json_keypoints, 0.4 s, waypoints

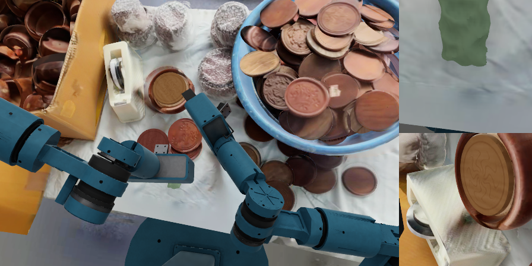R 470 -19 130, 66 52 -54, -42 -34 -84, 58. L 311 29 90, 0 0 -100, 9 -100 0, 62. Camera 260 -132 768, 22 14 -96, 12 -99 -12
{"right": {"points": [391.5, -81.4, 194.4, 486.7, -5.1, 162.3, 454.3, -31.9, 96.8]}, "left": {"points": [311.2, 28.5, 210.3, 314.5, -12.1, 90.3, 307.1, 69.4, 90.4]}}

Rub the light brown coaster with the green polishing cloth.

{"done": true}
